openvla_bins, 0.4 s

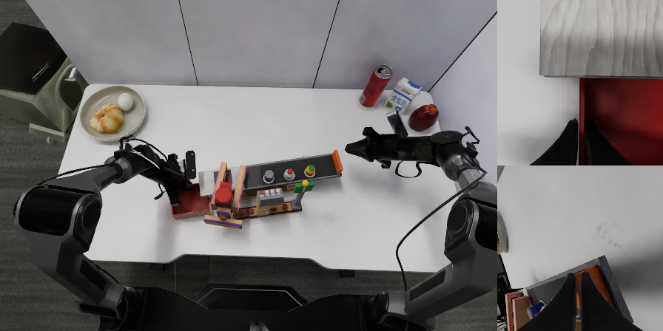R 272 -46 812, -68 -4 73, 58 58 57, 0. L -174 60 885, 35 34 87, 16 90 -42, 3. Camera 859, -1 -42 -91

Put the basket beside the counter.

128 128 128 128 128 128 1 128 129 128 129 127 129 44
